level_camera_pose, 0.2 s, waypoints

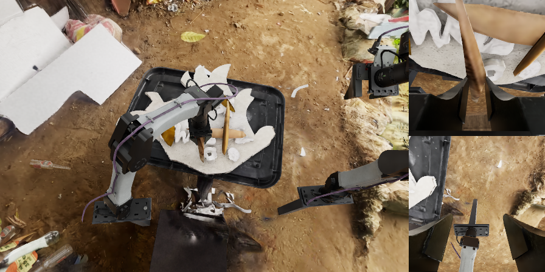R 557 603 458, -5 89 44, 100 2 7, 87. L 24 810 369, 4 100 3, 99 -4 13, 27. Camera 910, 4 90 43, 100 -5 0
R639651364495589544600502507087 L506703342504600503599496513027

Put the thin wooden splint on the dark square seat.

L507698325508600503599492510021
